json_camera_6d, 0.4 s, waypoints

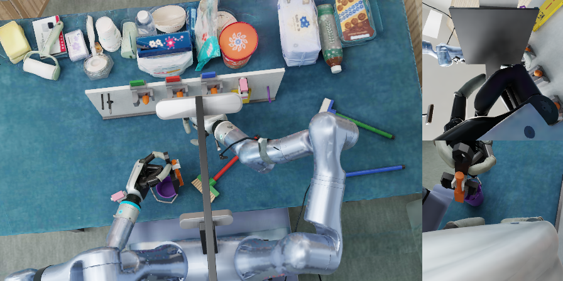R -58 -11 1481, -53 57 63, -43 -82 38, 22, tips -8 94 116, -23 120 144, -32 79 99, -43 85 79, -59 88 69. L -117 60 1443, 76 -58 -29, -26 -68 69, 19, tips 13 95 116, 34 119 142, 27 81 76, 46 85 70, 60 86 57. Camera 1591, 0 -23 -97
{"right": {"position": [-0.058, -0.011, 1.481], "rotation": [-0.731, 0.063, -0.680, -0.427, -0.819, 0.383], "gripper": 0.022, "thumb": [-0.008, 0.094, 0.116], "index": [-0.023, 0.120, 0.144], "middle": [-0.032, 0.079, 0.099], "ring": [-0.043, 0.085, 0.079], "little": [-0.059, 0.088, 0.069]}, "left": {"position": [-0.117, 0.060, 1.443], "rotation": [0.602, 0.445, 0.663, -0.256, -0.678, 0.689], "gripper": 0.019, "thumb": [0.013, 0.095, 0.116], "index": [0.034, 0.119, 0.142], "middle": [0.027, 0.081, 0.076], "ring": [0.046, 0.085, 0.070], "little": [0.060, 0.086, 0.057]}}

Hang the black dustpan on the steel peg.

{"right": {"position": [-0.054, 0.005, 1.464], "rotation": [-0.550, 0.579, -0.602, -0.665, -0.739, -0.103], "gripper": 0.032, "thumb": [-0.008, 0.094, 0.116], "index": [-0.023, 0.121, 0.144], "middle": [-0.032, 0.079, 0.099], "ring": [-0.043, 0.085, 0.079], "little": [-0.059, 0.088, 0.069]}, "left": {"position": [-0.117, 0.060, 1.443], "rotation": [0.601, 0.446, 0.663, -0.257, -0.678, 0.689], "gripper": 0.000, "thumb": [0.013, 0.095, 0.117], "index": [0.034, 0.119, 0.142], "middle": [0.027, 0.081, 0.076], "ring": [0.046, 0.085, 0.070], "little": [0.060, 0.086, 0.057]}}
